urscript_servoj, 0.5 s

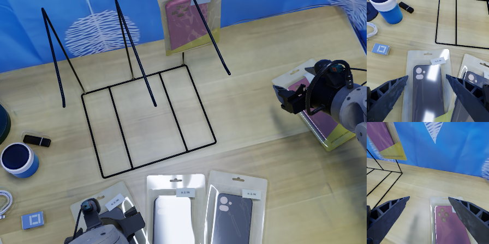R joints -90 -44 75 -96 40 31 8, 495 -249 92, 73 30 -62, 38 -93 -1, 82. L joints 123 -82 -74 -131 -57 52 69, 253 165 40, 39 12 -91, 31 -95 0, 81. Camera 103 37 859, 39 -6 -92, -14 -99 0
servoj([-1.5733, -0.7740, 1.3031, -1.6774, 0.6910, 0.5386, 0.1439]) # right
rq_move(3) # right
servoj([2.1409, -1.4277, -1.2852, -2.2820, -1.0013, 0.9110, 1.2085]) # left
rq_move(4) # left

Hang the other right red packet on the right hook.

servoj([-1.4235, -0.7057, 1.2149, -1.5462, 0.6713, 0.7010, 0.2679]) # right
rq_move(0) # right
servoj([2.1124, -1.3560, -1.2536, -2.2670, -1.0868, 0.8501, 1.2623]) # left
rq_move(0) # left
